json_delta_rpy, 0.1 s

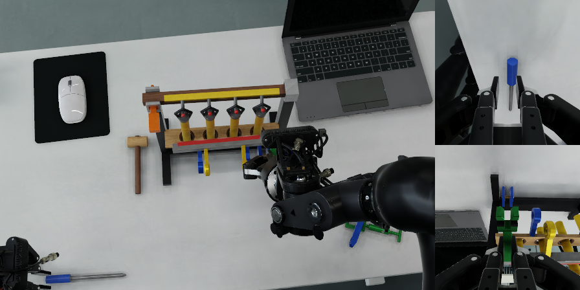R 426 -82 181, 56 0 -83, 0 100 0, 11. L 255 379 53, -2 -34 -94, 100 -2 -1, 25. Camera 93 54 1212, 33 -3 -94, -9 -100 0

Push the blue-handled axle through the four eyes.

{"right": {"grip": 0.00}, "left": {"position": {"x": 2.3, "y": -1.9, "z": 0.7}, "rotation": {"roll": -0.2, "pitch": -0.3, "yaw": 0.0}}}
